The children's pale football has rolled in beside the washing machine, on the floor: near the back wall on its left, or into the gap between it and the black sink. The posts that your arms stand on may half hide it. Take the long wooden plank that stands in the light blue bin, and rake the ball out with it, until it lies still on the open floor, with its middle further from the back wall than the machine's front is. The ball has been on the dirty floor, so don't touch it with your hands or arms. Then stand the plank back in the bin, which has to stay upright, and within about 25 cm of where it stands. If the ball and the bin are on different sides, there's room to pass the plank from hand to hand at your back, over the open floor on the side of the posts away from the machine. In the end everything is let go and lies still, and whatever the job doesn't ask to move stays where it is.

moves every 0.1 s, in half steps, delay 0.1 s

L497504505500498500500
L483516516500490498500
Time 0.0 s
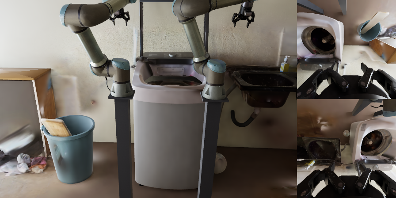C522 R668551733502589546400499506087 L447549751503589546400500507087

L464534532499480496500
L440554547500470492500
L415572555500460490500
L387592557500452490500
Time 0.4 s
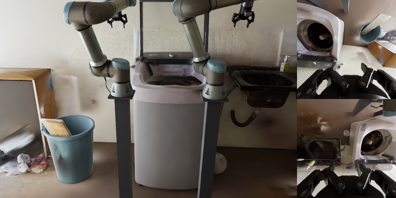C522 R668551733502589546400499506087 L439556758500588547400504493087

L361608550501444487500
L336622535503440487500
L314632511503434485500
L300642481503432485500
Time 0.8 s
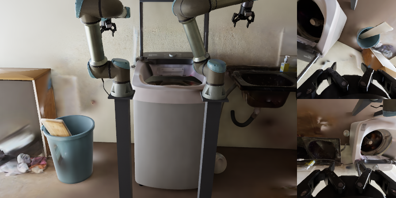C522 R668551733502589546400499506087 L413575766490588546409512459087

L293648448505430485500
L296648414507430486500
L310644385509430486500
L328638363509432486500
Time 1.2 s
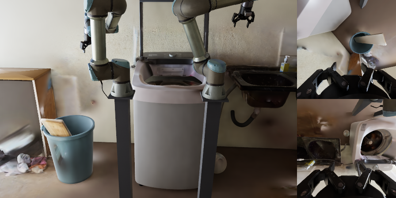C522 R668551733502589546400499506087 L376602755479588543437521425087

L353630347510436488500
L379616342508440490500
L408600344509446492500
L431582355509454492500
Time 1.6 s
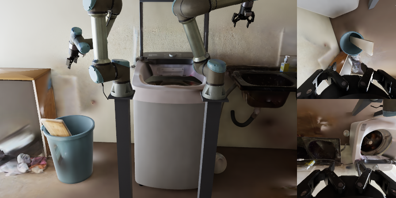C522 R668551733502589546400499506087 L350625728469587537473530408087

L454566377507464494500
L470548408505472495500
L486530444504482497500
L495512477502492500500
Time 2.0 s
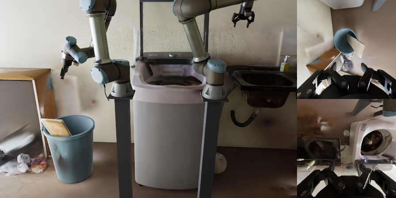C522 R668551733502589546400499506087 L341636707464587533496534406087

L501504494
hold
hold
hold
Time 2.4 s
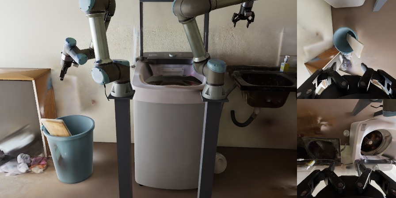C522 R668551733502589546400499506087 L341637705463587533498534406087

hold
L496504501
L484512503
L469526507504500501500
L453542508507500503500
L440560507509500504500
L431576502509500504500
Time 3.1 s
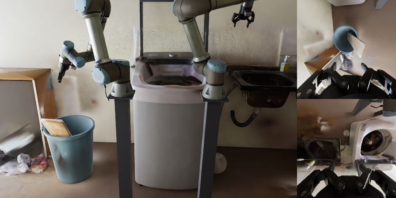C522 R668551733502589546400499506087 L335642706462586535497537407087

L429592493509500506500
L431606484510500508500
L437620472510500510500
L447630464510500508500
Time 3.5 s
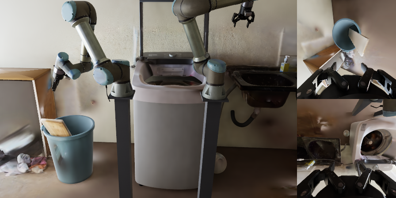C522 R668551733502589546400499506087 L322659705458581541495542410087

L462634455510500508500
L477634448510500510500
L492630444508500511500
L505620444508500511500
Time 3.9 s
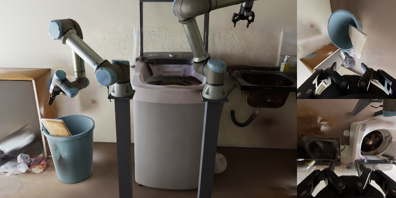C522 R668551733502589546400499506087 L316684697454576546492548413087

L516604448506500509500
L519586453506500507500
L519564465503500505500
L512540479
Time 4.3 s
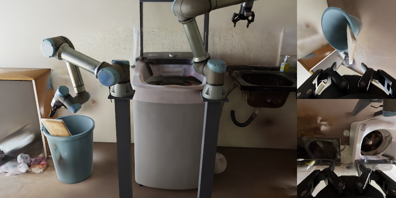C522 R668551733502589546400499506087 L318702688450571549489551414087

L506516491
L501504496
hold
hold
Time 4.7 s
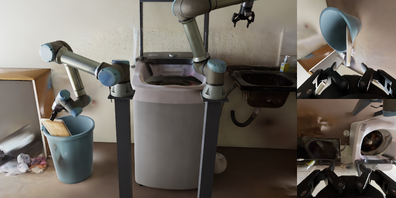C522 R668551733502589546400499506087 L319705686449571549489551415087

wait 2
L499510506500500500478
L500522510500500502478
L499530516500500502479
L501530516500502500494
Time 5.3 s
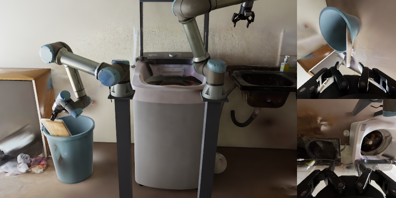C522 R668551733502589546400499506087 L319708687449570549489551415068

L499528516
L501524512
L501524514
L501524514
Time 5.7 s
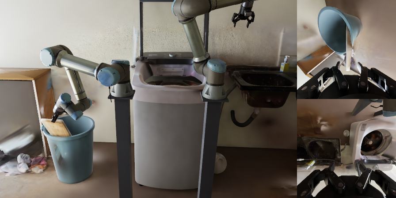C522 R668551733502589546400499506087 L320713689449570550488551415065

L499528516
L499530516
L499530516
L501524514
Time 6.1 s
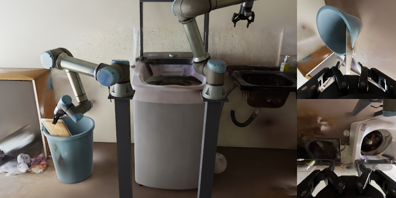C522 R668551733502589546400499506087 L320718692449570550488551415065

L499522513500500502485
L499524515500500502485
L499530516500500500486
L501530516
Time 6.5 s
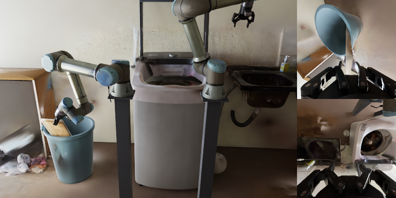C522 R668551733502589546400499506087 L320722694449570550488551415051

L501530516
L501524514
L500512508500500500460
L498504502500500500460
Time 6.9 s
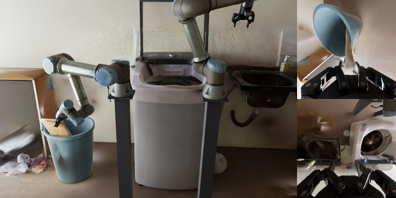C522 R668551733502589546400499506087 L320727697449570550488551415050

L498500500500500500460
L498500500500500500466
L500500500500500500479
L500500500500500500479
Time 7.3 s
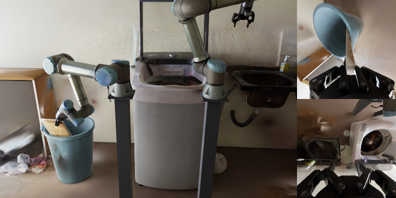C522 R668551733502589546400499506087 L320727697449570550488551415021

L500500500500500500479
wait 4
L503484514494500501490
L504468528490500502490
L506444546486500501490
L505432554485502499490
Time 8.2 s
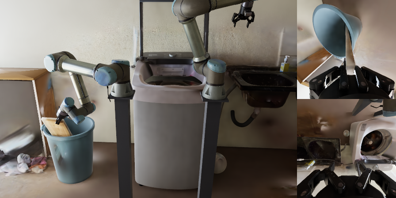C522 R668551733502589546400499506087 L321724700449572546488547413021

L507424562483502497490
L507422562481504498490
L507420564481502498490
L509416563481504496490
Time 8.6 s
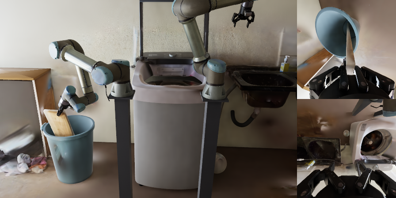C522 R668551733502589546400499506087 L322712710451578538487537408021

L510414567479502496490
L509410570479502498490
L507406574478502501490
L505404574478502503490
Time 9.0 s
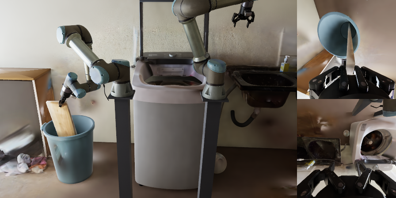C522 R668551733502589546400499506087 L324697721454584527487524404022

L508402578474502503490
L508400578473500506490
L507396580477500505490
L505392581482500504490
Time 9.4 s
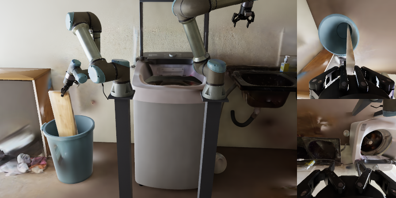C522 R668551733502589546400499506087 L326680734453587512486506401021

L495382562490500502490
L487372544
L478364523
L475362519
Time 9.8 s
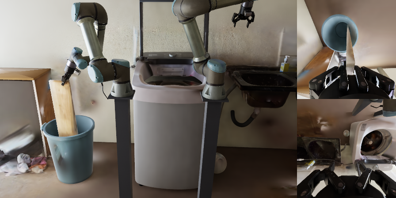C522 R668551733502589546400499506087 L326660744452588506486499401021

L474362514
L472362514
L475362516
L473360516
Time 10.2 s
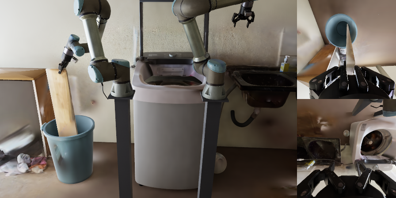C522 R668551733502589546400499506087 L321636746452588506486499401021

L475360516
L474360514
L474362514
L474362514
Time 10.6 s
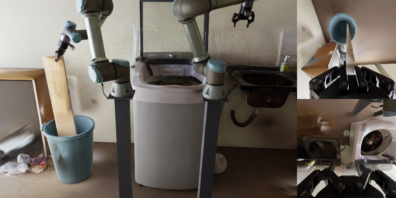C522 R668551733502589546400499506087 L317612749452588506486499401021

L474362514
L476360513
L476360513
L476360513
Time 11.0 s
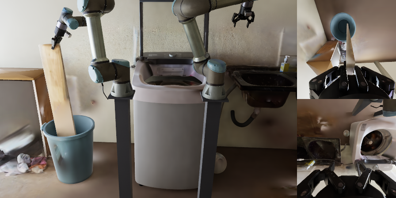C522 R668551733502589546400499506087 L313588751452588506486499401021

L489362504
L503362493
L530368475
L548376465
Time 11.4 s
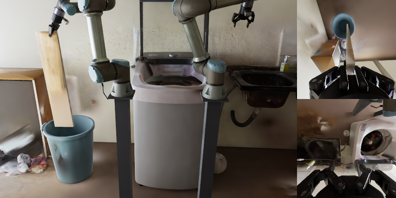C522 R668551733502589546400499506087 L312565750452588506486499401021

L564384456
L566384455
L568386453
L568388453
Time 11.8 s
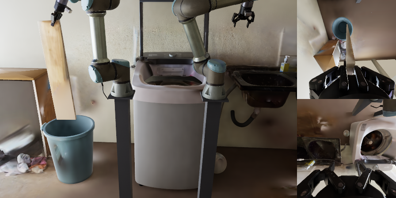C522 R668551733502589546400499506087 L322545742452588506486499401021

L564396456
L561402459
L545426470
L532444477
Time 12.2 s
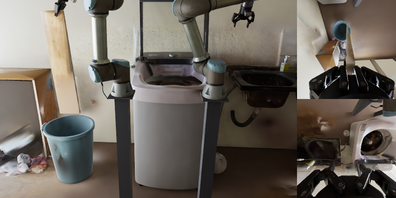C522 R668551733502589546400499506087 L334528734452588506486499401021

L514472491
L507482496
L502492502
L500492502
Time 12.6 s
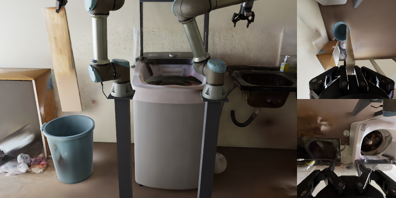C522 R668551733502589546400499506087 L337523732452588506486499401021

L500494500
L500496500
hold
hold
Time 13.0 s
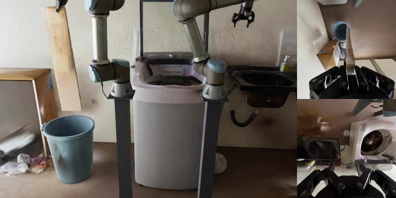C522 R668551733502589546400499506087 L337522732452587507486500401021

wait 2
L497502495
L487504476500496500490
L470508447500494498490
L455512413500490498490
L447516384499488496490
L444518359499484496490
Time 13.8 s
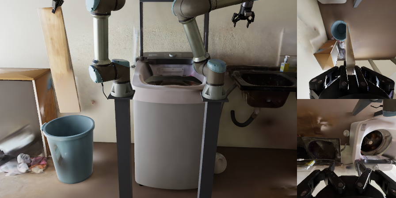C522 R668551733502589546400499506087 L331524722452588505490500401021

L443520334499482494490
L446524311499482494490
L455526289499480494490
L471528273499478496490
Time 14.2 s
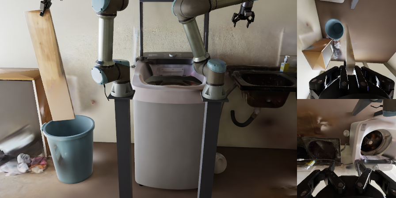C522 R668551733502589546400499506087 L321528691455589499501499400021

L488528261501476496490
L509528253502476498490
L529528249502476498490
L551528250502476500490
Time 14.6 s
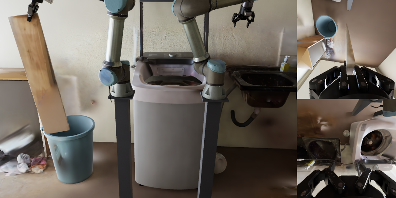C522 R668551733502589546400499506087 L320533647457590493516499401021

L572528258502476500490
L592526270502476500490
L609524283500476502490
L623522300500478502490
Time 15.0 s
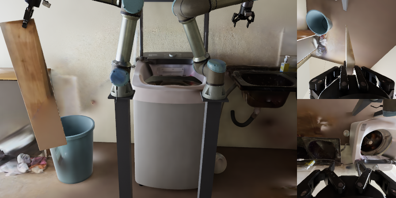C522 R668551733502589546400499506087 L333538603459590487531500405021

L631522319501478504490
L634520343500480502490
L635518363499480504490
L631514384497484505490
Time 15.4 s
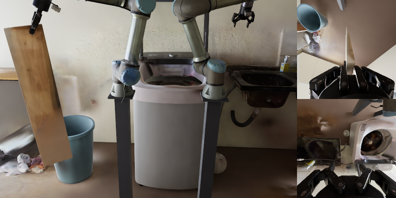C522 R668551733502589546400499506087 L357542571460590481544501410021

L621512405497484505490
L605510427498488502490
L586510445498490502490
L565506462498492502490
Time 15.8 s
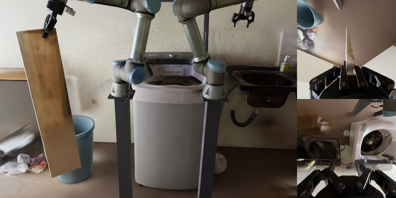C522 R668551733502589546400499506087 L378544554460588476552500415021

L540504477
L516500490
hold
hold
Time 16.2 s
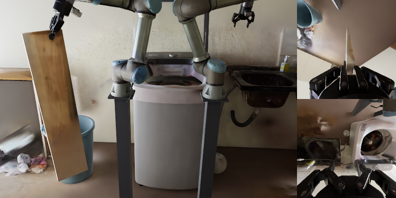C522 R668551733502589546400499506087 L385544550460588474554500416021

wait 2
L505502495500496500490
L525506482502486500490
L553512462505472497490
L586520445507456496490
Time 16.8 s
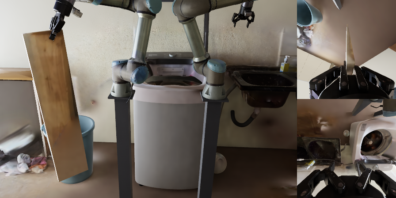C522 R668551733502589546400499506087 L388545548461588473559501419021

L617524432509442494490
L646528426509428496490
L674532424511418496490
L698534430511410496490
